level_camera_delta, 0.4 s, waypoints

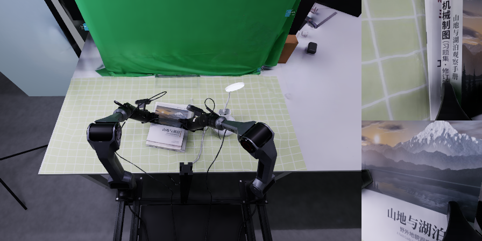R 17 938 476, -47 84 26, 86 50 -8, 23. L -150 939 521, 45 85 26, 89 -43 -16, 34. Camera 983, 0 88 48, 100 0 0

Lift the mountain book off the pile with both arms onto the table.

R483453510508501511499 L532463482495507497499
